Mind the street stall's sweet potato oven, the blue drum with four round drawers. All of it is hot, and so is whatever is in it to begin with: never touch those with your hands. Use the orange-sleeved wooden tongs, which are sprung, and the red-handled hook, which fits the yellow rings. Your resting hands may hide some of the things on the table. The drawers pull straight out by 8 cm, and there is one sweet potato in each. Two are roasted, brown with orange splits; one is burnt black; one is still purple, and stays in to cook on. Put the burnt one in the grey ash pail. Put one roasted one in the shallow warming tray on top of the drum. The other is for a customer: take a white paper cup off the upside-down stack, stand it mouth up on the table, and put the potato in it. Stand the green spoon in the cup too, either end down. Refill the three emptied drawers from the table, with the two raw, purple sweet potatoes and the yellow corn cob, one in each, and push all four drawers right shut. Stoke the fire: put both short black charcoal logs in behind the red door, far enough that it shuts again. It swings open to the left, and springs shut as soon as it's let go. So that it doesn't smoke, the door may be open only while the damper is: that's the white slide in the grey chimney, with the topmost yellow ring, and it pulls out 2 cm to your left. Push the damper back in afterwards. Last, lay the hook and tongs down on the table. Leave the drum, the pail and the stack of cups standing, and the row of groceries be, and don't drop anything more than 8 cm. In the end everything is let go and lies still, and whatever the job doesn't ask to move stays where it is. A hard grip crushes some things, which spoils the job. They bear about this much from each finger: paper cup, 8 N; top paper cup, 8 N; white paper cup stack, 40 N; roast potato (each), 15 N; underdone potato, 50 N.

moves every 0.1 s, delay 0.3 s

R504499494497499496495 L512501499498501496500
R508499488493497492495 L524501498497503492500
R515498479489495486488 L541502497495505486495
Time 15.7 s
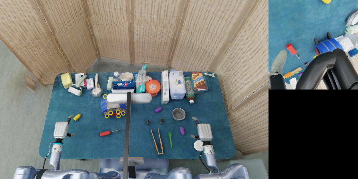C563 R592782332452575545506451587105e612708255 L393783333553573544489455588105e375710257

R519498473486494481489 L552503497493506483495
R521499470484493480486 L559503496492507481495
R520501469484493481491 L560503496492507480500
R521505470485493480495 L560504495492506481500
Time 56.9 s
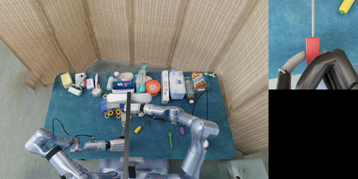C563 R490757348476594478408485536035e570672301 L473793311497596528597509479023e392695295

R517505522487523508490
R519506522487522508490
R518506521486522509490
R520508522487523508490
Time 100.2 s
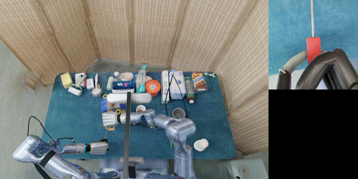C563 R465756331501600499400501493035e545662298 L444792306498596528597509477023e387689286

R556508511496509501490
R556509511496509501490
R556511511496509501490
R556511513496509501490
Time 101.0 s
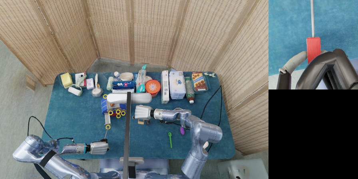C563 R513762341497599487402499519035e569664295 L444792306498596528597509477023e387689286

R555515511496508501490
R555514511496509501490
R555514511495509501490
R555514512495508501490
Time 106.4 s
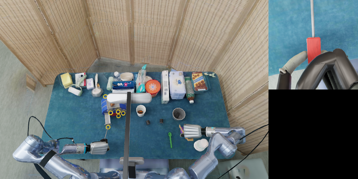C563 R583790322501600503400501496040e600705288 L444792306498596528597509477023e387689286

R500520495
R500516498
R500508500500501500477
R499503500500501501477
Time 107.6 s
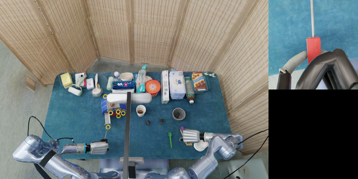C563 R584799317502600503400502498035e601709287 L444792306498596528597509477023e387689286

R501485499
R501495499
hold
hold
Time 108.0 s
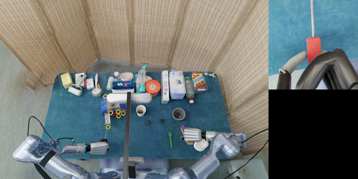C563 R583790318501600503400501498035e600701287 L444792306498596528597509477023e387689286

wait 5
R488497501
R476494502
R459489505500499500490
R449487505500498500490
R443484506
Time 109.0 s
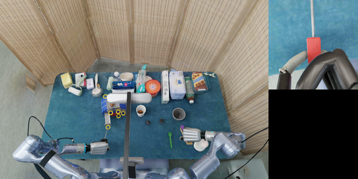C563 R578788318501600503400501497035e598695289 L444792306498596528597509477023e387689286

R443484506500498500490
R442483507
R442483507501498500490
R443482506
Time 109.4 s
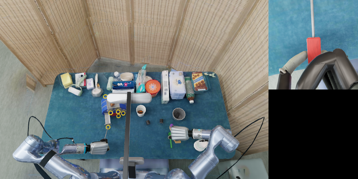C563 R560784319501600502400501495035e592683292 L444792306498596528597509477023e387689286

R442482506501498500490
R442482506
R442482505501498500490
R442483505
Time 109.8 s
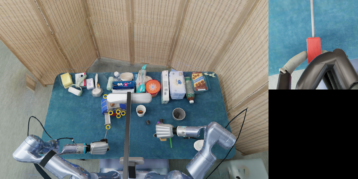C563 R533776321501600502400501493035e582672293 L444792306498596528597509477023e387689286

R441483505500498501490
R441483504
R440484503500498500490
R440485503500497500490
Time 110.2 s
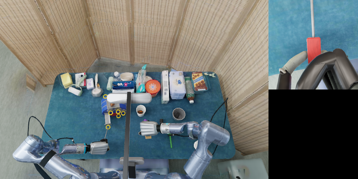C563 R510769323501600503400501491035e573666295 L444792306498596528597509477023e387689286

R440485504501497501490
R440486505
R440487504500498500490
R439488504
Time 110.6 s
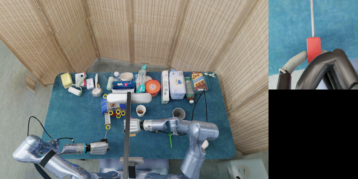C563 R487763325501600503401501488035e561664298 L444792306498596528597509477023e387689286

R439489505501497500490
R442492505500497501490
R446495506501497500490
R467514504
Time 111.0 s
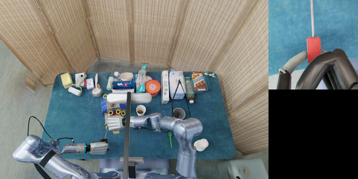C563 R466759327501600503401501487035e549664300 L444792306498596528597509477023e387689286

R485531502
R500538504
R503531508
R505525509
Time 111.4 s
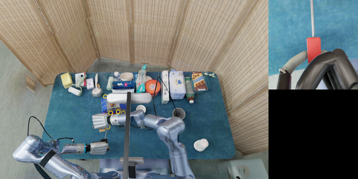C563 R448762329501600505401502484035e535670302 L444792306498596528597509477023e387689286

R505521507
R504518504
R502515502
R500508500499500501517
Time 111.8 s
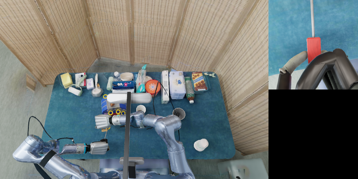C563 R450772332501600504401501484035e535678307 L444792306498596528597509477023e387689286

R499502500499500501517
R499500499499500501511
hold
hold
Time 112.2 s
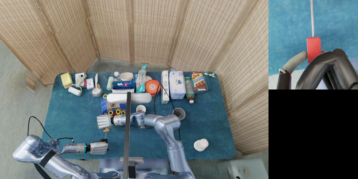C563 R451776334500600503401501485039e535682309 L444792306498596528597509477023e387689286

hold
R498492497
R496482495
R493474493
R491473490
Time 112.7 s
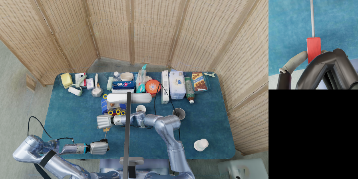C563 R451776333500600502401500485040e535681308 L444792306498596528597509477023e387689286

R494471491
R498469495
R502471500
R503474501
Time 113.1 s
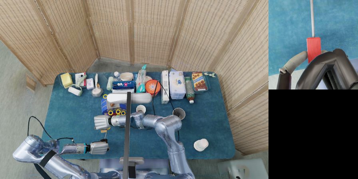C563 R448766328500600501401500484040e535674305 L444792306498596528597509477023e387689286

R502485501
R500494501
hold
hold
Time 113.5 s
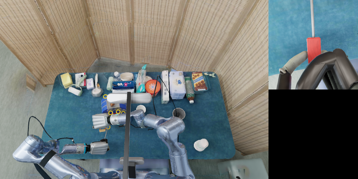C563 R448756328500600502401500485040e535667301 L444792306498596528597509477023e387689286

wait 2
R511504500503501500500
R522510498505501500500
R526513495502503500500 L499500505
R525512496501504501500 L498500510
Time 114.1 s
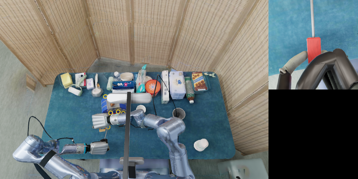C563 R450757329500600506401501483040e538667301 L444792306498596528597509477023e387689286

R525512496502504501500 L498499513
R525513496501505501500 L499499514501501499490
R535517495503505501500 L498499524
R547524497506506501500 L495500534501502500490
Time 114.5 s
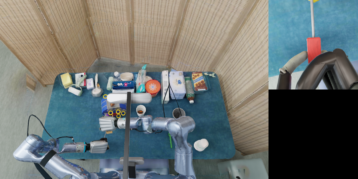C563 R461762328501599514401503485040e547669303 L443793309497596527597509478023e388689287

R554528497506508501500 L494499539
R553527498506508501500 L494499539502502500490
R552528497506507501500 L496499530
R552527498506506501500 L498499522
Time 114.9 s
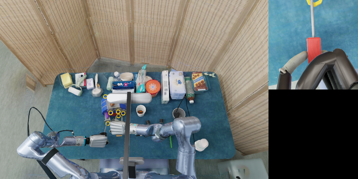C563 R477770327500597524400503491040e554672305 L442792320498596527597508476023e390691291

R552527497506506501500 L499499515
R551527498507506500500 L499499514
R551528498507506500500 L500499509
R551528499507506501500 L501499505
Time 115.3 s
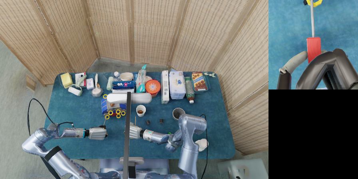C563 R499781327502594535400503499040e565684308 L440792329499596528596509475023e392693294

R552528499507506501500 L502491498
R551527499508505500500 L502482492
R550526500508505500500 L499472487
R549526499508505501500 L494466485
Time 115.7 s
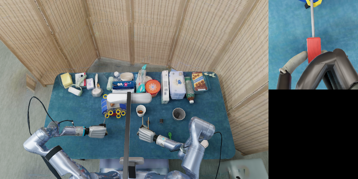C563 R520792327505589545400502507040e579700305 L440791330499596528596508475023e393691294

R540521499506504501500 L485476491499502500490
R529516498505503500500 L477490497499503500490
R513507500503501500500 L471497506499504501490
R504503499 L472497510498504501490
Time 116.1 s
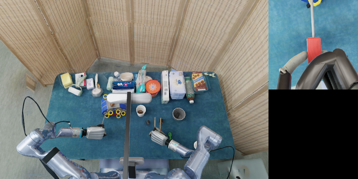C563 R539802328508584554401501514040e590712298 L438780326500596528596508474023e392684291

L477489517500504501490
L482482518500504501490
L490476519500504502490
L495474519500503502490
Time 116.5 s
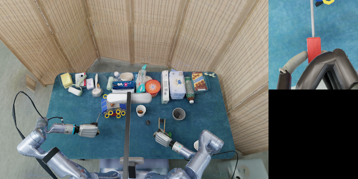C563 R543804328509582556401501515040e592716295 L428778329500596526595508470023e392686292

L500472520501503502490
L502470521501503503490
L508471521501503503490
L510473521502502503490
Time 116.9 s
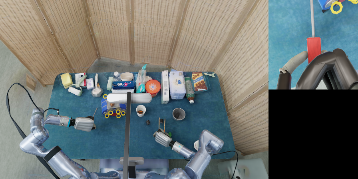C563 R543803328509582556401501515040e592716295 L424768337498597525593511466023e395685294

L515478519501502503490
L517482518501502504490
L521489517501502504490
L523494517500502504490
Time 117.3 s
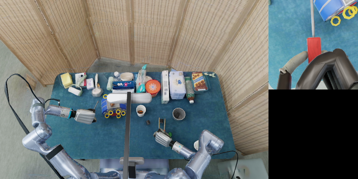C563 R543803328509582556401501515040e592716295 L428758345495597526592515463023e400681297

L517502516500501503490
L511508516
L504508509
L502503503
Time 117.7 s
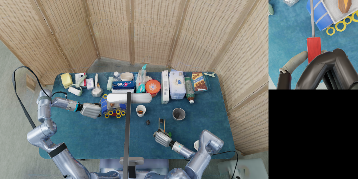C563 R543803328509582556401501515040e592716295 L437754352491596526590519461023e405679300

L499507500
L498513500
L497517500
L497517499
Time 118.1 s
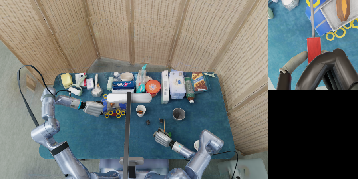C563 R543803328509582556401501515040e592716295 L438757355490596527590520461023e406682302

L490511498
L484505497
L481502496
L480501496
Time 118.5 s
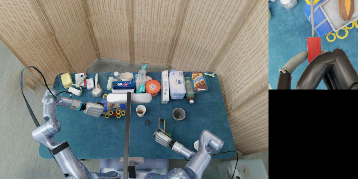C563 R543803328509582556401501515040e592716295 L436762355490596527590520461023e405685303

L487501497
L495501499
L498502499
L498502499
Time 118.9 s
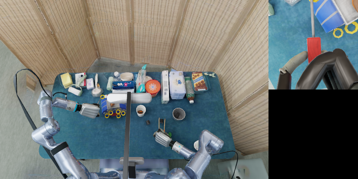C563 R543803328509582556401501515040e592716295 L430762353491596527590520461023e403688303

L498501499
L498501499
L498501500
L498501500
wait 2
R499512499 L503496501
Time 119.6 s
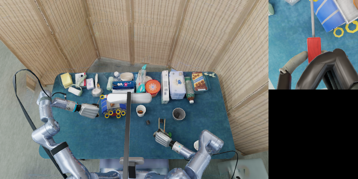C563 R543803328509582556401501515040e592717295 L430763353491596527590519461023e403688303

R499523499500501499500 L508492502499500501490
R500524499 L508482502
R500519500 L507475502
R501511500500501500477 L501481490
R500504500500501500476 L497489480501500499490
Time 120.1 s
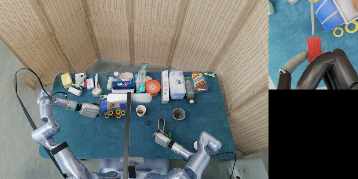C563 R542810327510582556401501515040e592721294 L431760354489596525590520462023e403686302

R501500501500501500489 L494504464500497497490
R501500501500500500492 L495512455501495494490
R500500501500500500492 L503528450499495495490
R500500501500500500492 L512537453499496495490
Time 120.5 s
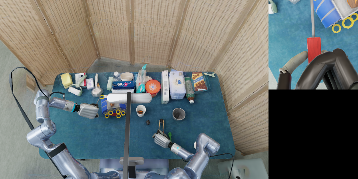C563 R542813327510582556401501516034e591724294 L430755347491596528591520463023e402678297

R500490500 L522543459498497495490
R500480500 L526545464497497495490
R501474501 L533546474498498496490
R501475501 L538547479498499496490
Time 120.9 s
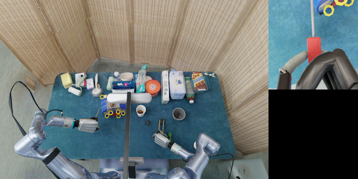C563 R542812327510583556401501516034e591722294 L432770329495596528593515468023e396676290

R501485501 L544544491499499496490
R501495501 L547542499500499496490
L537528511500500497490
L526516517
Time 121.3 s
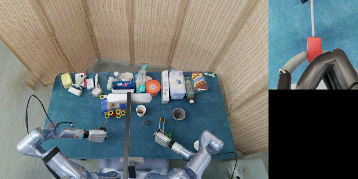C563 R542803327510582556401501516034e592716295 L444786322498596527595511469023e394684292

L516505526
L513502527
L508499517
L506498507
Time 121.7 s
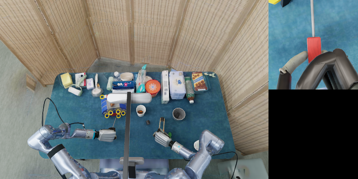C563 R542803327510582556401501516034e593715295 L456797328499596526595509470023e396695299

L504504500
L504510500
L503514500
L503515500
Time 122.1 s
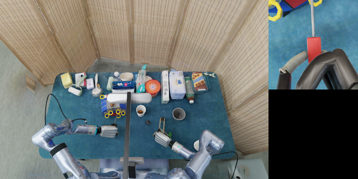C563 R542803327510582556401501516034e593715295 L457798332499596527595509470023e399698302

L501508494
L500501488
L495499483
L491499481
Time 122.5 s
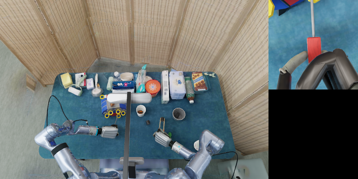C563 R542803327510582556401501516034e593715295 L457803331500596527595509470023e398701302

L485500480
L482499481
L478499485
L475499489
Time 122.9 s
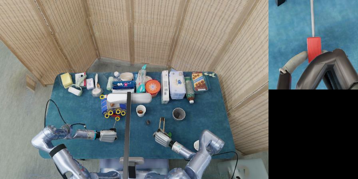C563 R542803327510582556401501516034e593715295 L453803324500596528595509470023e395701299

L473499496
L472499501
L475499506
L477499509
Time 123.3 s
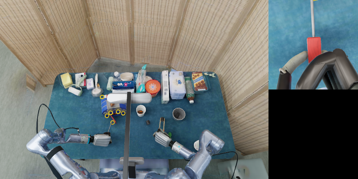C563 R542803327510582556401501516034e593715295 L443803319500596527595508470023e391701295

L488499506
L496499503
hold
hold
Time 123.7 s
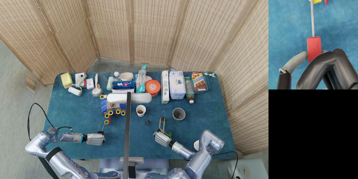C563 R542803327510582556401501516034e593715295 L434803321500596527595509470023e390703294

hold
hold
hold
hold
hold
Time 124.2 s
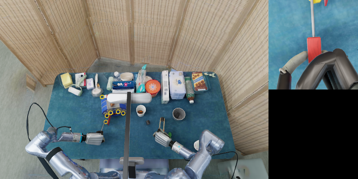C563 R542803327510582556401501516034e592715296 L434803321500596527595508470023e390703294

R489499499500498500490
R478499499501495500490
R461498499501492501490
R451499498501490501490
R446499498500489501490
R447500498500490501490
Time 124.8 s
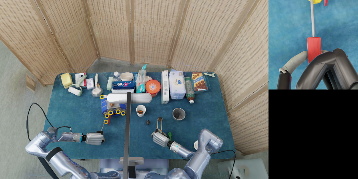C563 R535803327507581558400502509034e589715298 L434803321500596527595508470023e390703294

R446500498501489501490
R445501497500489501490
R445501499501489501490
R445501499501489501490
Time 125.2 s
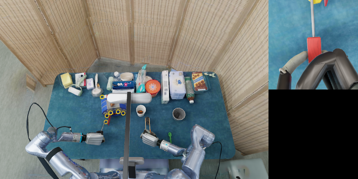C563 R517802327499581559400501496034e582716303 L435803321500596527595508470023e390703294

R446501498500489501490
R446501498501489500490
R450501501501490500490
R455501503500491501490
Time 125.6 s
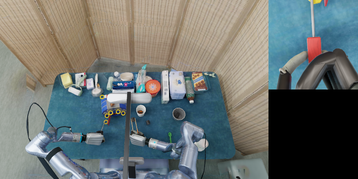C563 R495803326489580559402501480034e570718309 L435803321500596527595508470023e390703294

R467501515501495501490
R474501524
R482500525
R487499521
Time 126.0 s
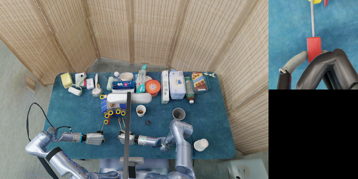C563 R476804329481580557405500467034e557718312 L435803321500596527595508470023e390703294

R490500519
R490500519
R490500518
R491500517
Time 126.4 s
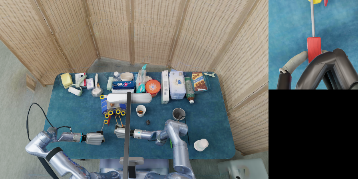C563 R471804339481580557405501468034e551718313 L435803321500596527595508470023e390703294

R494500509500499500516
R497501501500499500516
R499502498500500500511
R500502498
